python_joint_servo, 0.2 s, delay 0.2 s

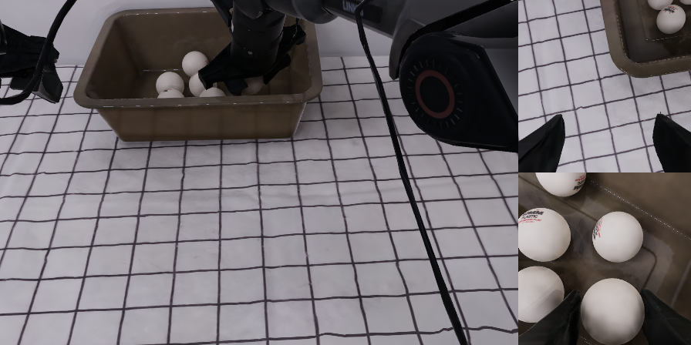R joints 31 145 -128 -11 50 5, 531 -6 47, 44 10 -89, 49 -86 14, 39. L joints -11 93 -64 -4 37 2, 389 221 152, 44 -8 -89, -18 -98 0, 62. Camera -16 -33 443, 69 2 -73, 0 -100 -3
right.servo_j([0.538, 2.532, -2.225, -0.193, 0.876, 0.089])
right.gripper.move(0.039)
left.servo_j([-0.189, 1.624, -1.114, -0.067, 0.647, 0.039])
left.gripper.move(0.062)

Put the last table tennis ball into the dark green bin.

right.servo_j([0.541, 2.506, -2.209, -0.200, 0.880, 0.094])
right.gripper.move(0.050)
left.gripper.move(0.063)
